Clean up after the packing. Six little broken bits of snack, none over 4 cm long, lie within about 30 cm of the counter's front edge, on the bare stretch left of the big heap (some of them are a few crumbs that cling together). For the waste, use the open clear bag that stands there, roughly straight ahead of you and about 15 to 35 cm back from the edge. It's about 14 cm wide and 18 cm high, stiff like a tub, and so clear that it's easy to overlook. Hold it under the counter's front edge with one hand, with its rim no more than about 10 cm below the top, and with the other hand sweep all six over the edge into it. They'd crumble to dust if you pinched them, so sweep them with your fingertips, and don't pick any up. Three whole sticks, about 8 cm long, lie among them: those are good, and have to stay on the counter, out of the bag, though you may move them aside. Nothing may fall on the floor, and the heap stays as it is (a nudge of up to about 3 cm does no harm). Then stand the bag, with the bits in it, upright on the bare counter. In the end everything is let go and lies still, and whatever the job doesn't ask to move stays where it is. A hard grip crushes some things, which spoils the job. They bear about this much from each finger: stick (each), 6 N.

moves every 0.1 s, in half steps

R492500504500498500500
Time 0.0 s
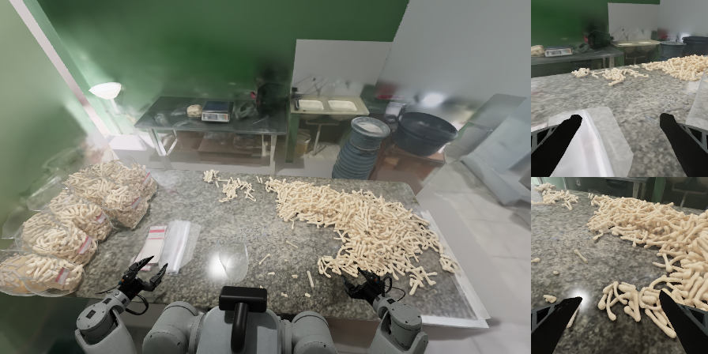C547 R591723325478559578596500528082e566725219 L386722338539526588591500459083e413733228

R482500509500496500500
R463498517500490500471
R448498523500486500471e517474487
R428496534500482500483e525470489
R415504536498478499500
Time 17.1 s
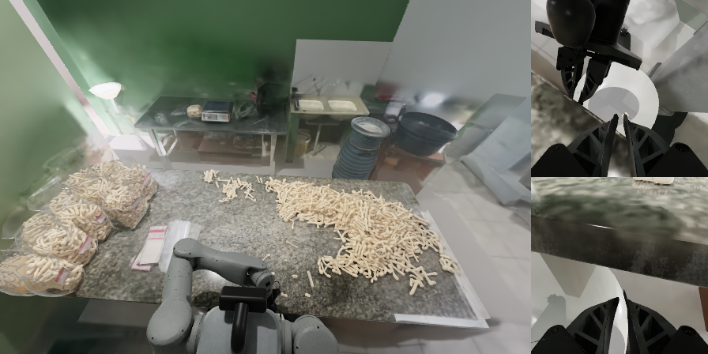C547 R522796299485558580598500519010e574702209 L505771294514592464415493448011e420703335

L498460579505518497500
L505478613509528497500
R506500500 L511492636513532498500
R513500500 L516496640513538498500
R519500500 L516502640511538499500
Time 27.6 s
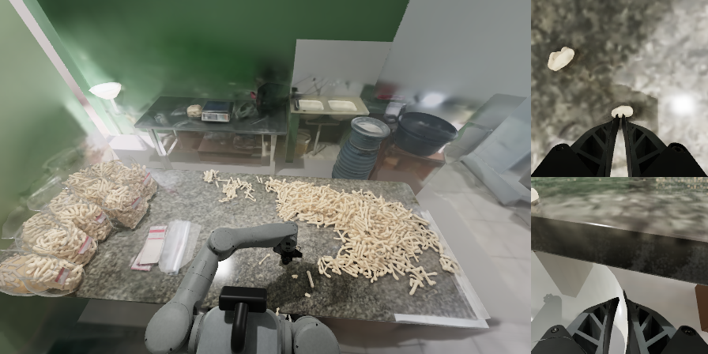C547 R531796299484557581598500519010e577698209 L530775351504599486403507525007e457685337

L482502438494500504500
L480502437500500506500
L479500434497502510500
L476498438493502515500
L480498439486502512500
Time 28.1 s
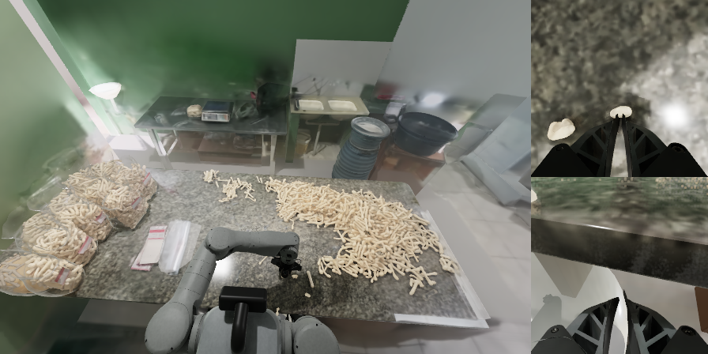C547 R531796299484557581598500519010e577698209 L526775334496598481403501525007e454685338

L484498434479502508500
L481500435486500504500e495490503
L481502435493500502500e490480505
L475500439
L477498440
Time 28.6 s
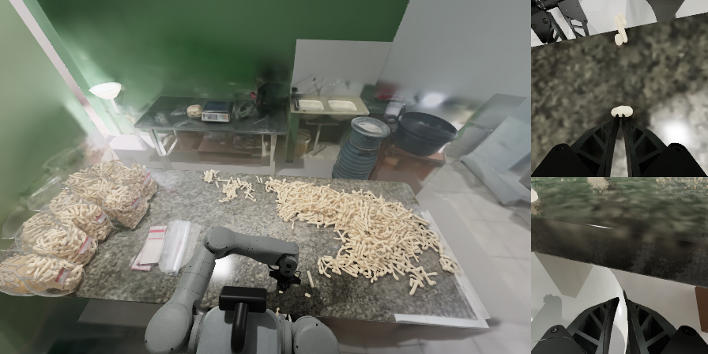C547 R530796299484557581598500519010e577698209 L522775317493596472403500525007e453684338

L478498438
L477500440
L479500443
L481500448
L483500455
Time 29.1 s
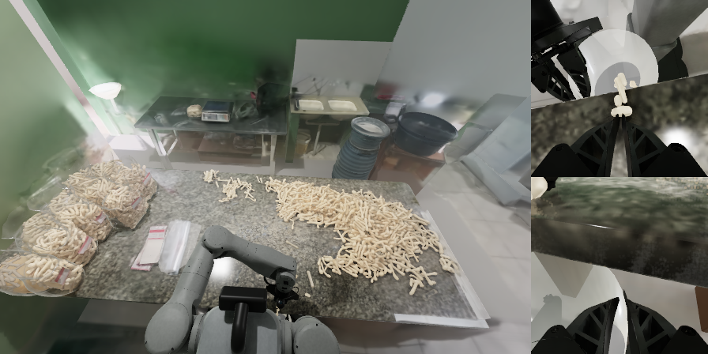C547 R530796299484557581598500519010e577698209 L518775301493596473403500525007e451683339

L484500459
L484500459491500503500
L486500460484500505500
L490490474484500505500
L495478488488500505500
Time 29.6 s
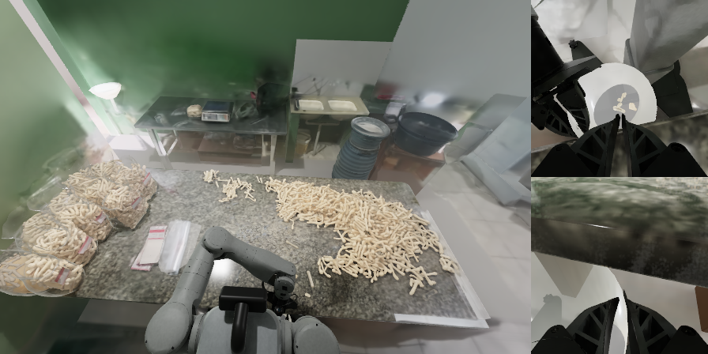C547 R530796299484557581598500519010e577698209 L515774292490593464404500526007e451685339

L509464524496496501500e494474504
L521454553499494497500e492462504
L543466596505486491511
L559484618509480486511
L564496626509476484507
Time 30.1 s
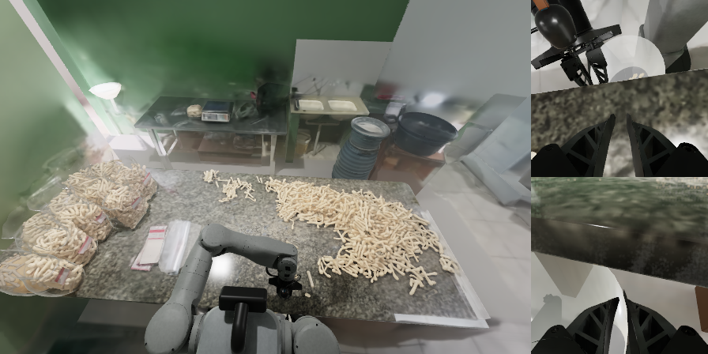C547 R530796299484557581598500519010e577698209 L524767310500593464402507517017e450681339

L567500625507476485500
L566506622507478485493
L567510618507478485493
L554508593506482487495
L539508567505488491500e522526490
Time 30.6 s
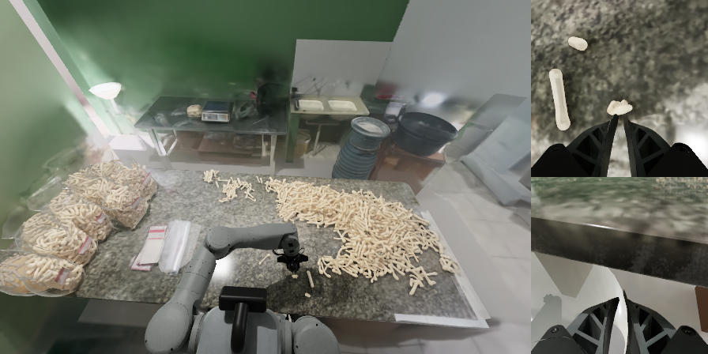C547 R530796299484557581598500519010e577698209 L540768338518594472402519501011e454684338

L521504532501494496500e513520494
L506502506
hold
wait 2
R509500499 L496510499499494504500
R515500499 L494520498499488508500
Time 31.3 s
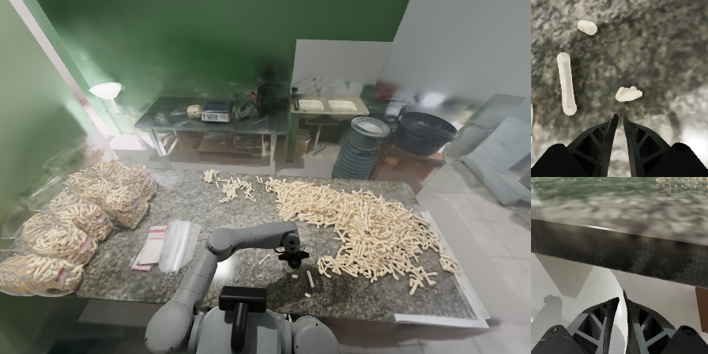C547 R531796299484557581598501519010e577698209 L541769341519594472402519497011e456686337

R530500497 L493532496499486510500
R543500497 L494536494499488508500
R556502495 L496524486500494506500
R561502494 L500512479
R563502493e515472507 L503504465
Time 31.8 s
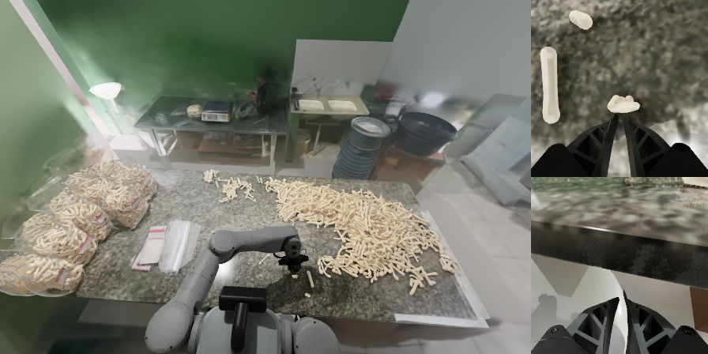C547 R542796298484557581598501519010e583692213 L541775337516595473401513489011e457689337

R565502494e511474504 L503502457
R567502494 L502502448
R565500494 L501502446
R558500496 L501500439e487516500
R552502496 L501500437e490520499
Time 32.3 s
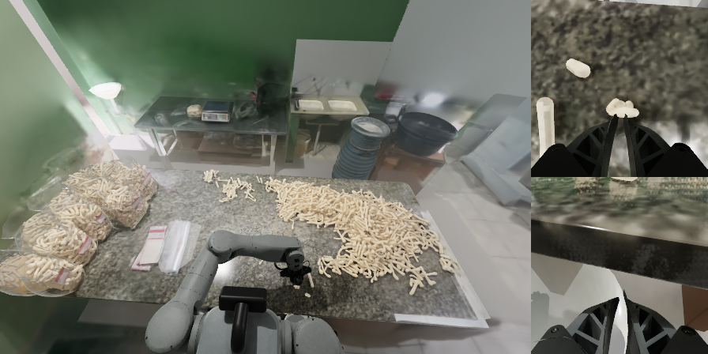C547 R557796297484557581598501519010e586687215 L542775323515595474401513489011e456690337

R537502497 L504500430
R526502498 L503500432
R513500498 L504500434
R506500500 L505502432
L504502436
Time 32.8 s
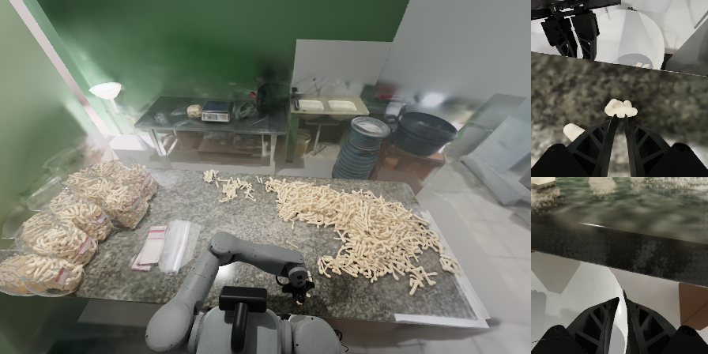C547 R561796297484557581598500519010e587686216 L543775308516595474402513488011e457692336

L503502440e504524493
L502500448498500499500e502528492
L505500447492500498500
L505500453488502498500
L504500455484502499500
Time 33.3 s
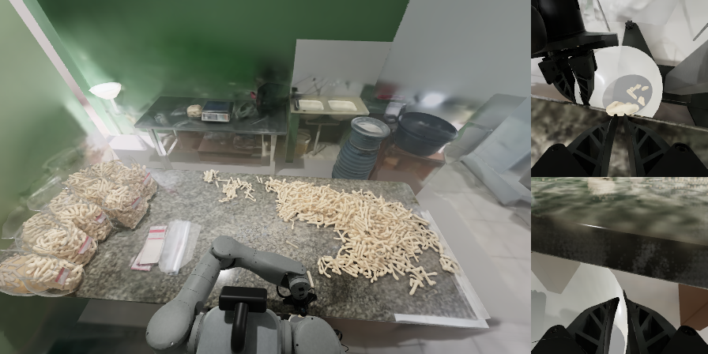C547 R562796297484557581598500519010e587686216 L544775295516594470402513489011e458697334

L503488472485500499500
L501476490490498499500
L505464523496500499500
L505458548503504499500
L524474575510508495500e505480504
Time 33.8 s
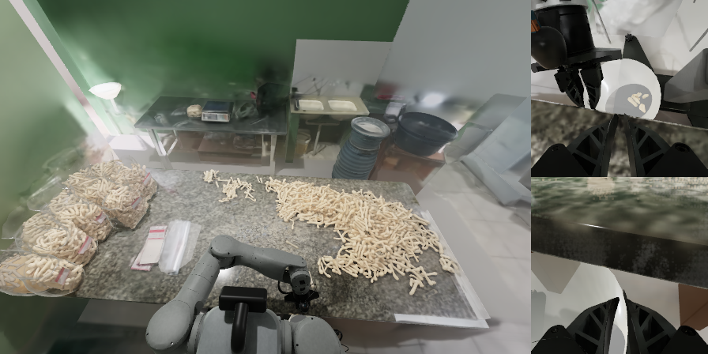C547 R562796297484557581598500519010e587686216 L545768297516592463401514491011e458696335

L535494587515512492500e518486497
L541504589516512490500
L543504589516514490500
L535502574514510494500
L525502554512508495500
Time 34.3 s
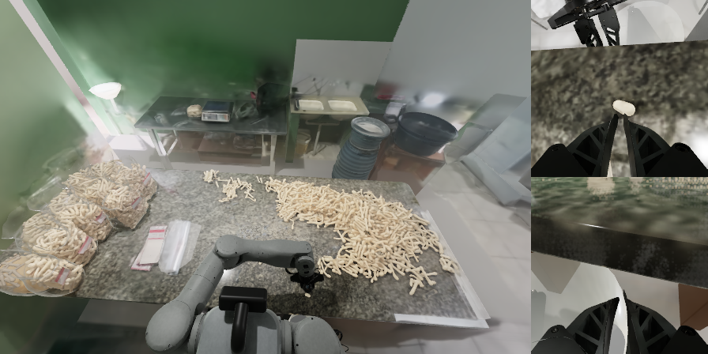C547 R562796297484557581598500519010e587685216 L554768316520594472402522505011e463693333

L512502527505504497500
L505502512
hold
hold
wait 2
L497510501
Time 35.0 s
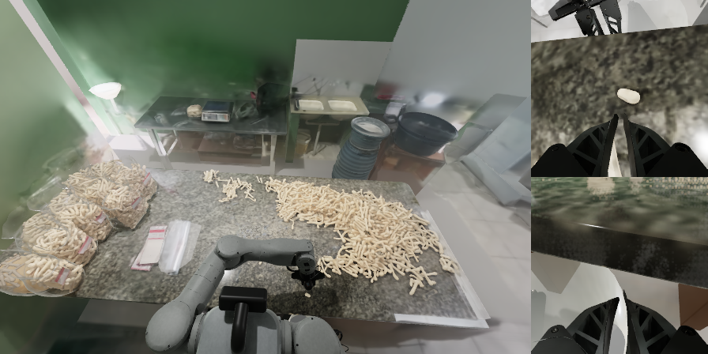C547 R562796297484557581598500519010e587685216 L555769319520594473403522506011e465693333

L497520501
L496530501
L496536501
L495524488
L497512478
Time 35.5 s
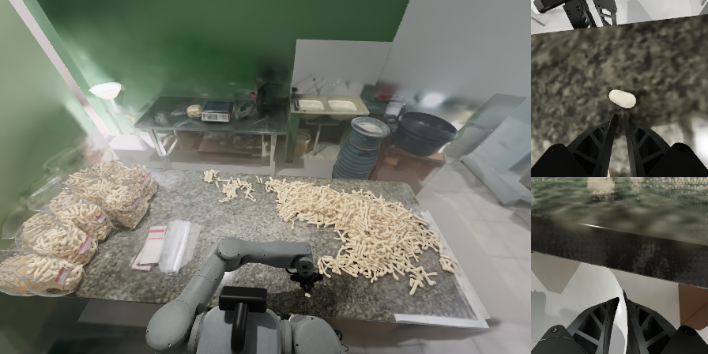C547 R562796297484557581598500519010e587685216 L555774318520594474403522505011e465695332

L495502463
L493502456
L493502445
L490502440
L489502442e493524496
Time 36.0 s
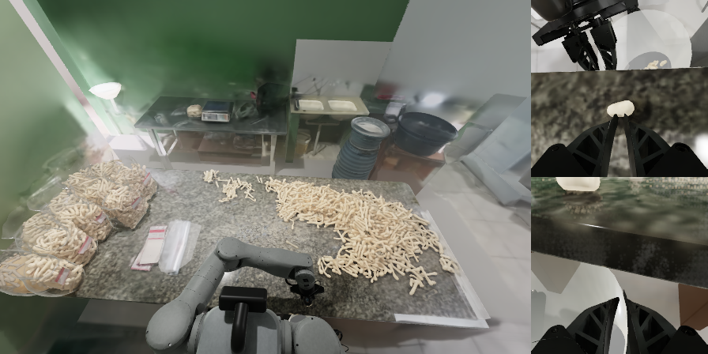C547 R562796297484557581598500519010e587685216 L553774305520594474403522505011e464697332

L492502447e496526494
L494500448
L495500452
L494500454
L496500454
